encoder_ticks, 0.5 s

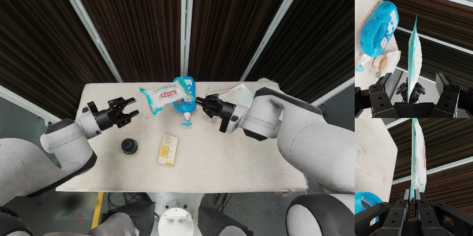R joints -10 16 11 -133 103 113 94, 567 -47 216, 37 91 -19, 37 4 93, 6. L joints -2 -2 23 -151 -99 110 -4, 496 224 246, 62 -76 -21, 37 5 93, 60. Camera 205 12 908, 37 4 -93, 10 -99 0
1934,2234,2170,538,3219,3339,3121,6,2026,2029,2313,326,923,3296,2003,60

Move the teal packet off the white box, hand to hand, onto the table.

1936,2241,2169,542,3218,3338,3118,0,2022,2035,2312,331,919,3303,2008,60
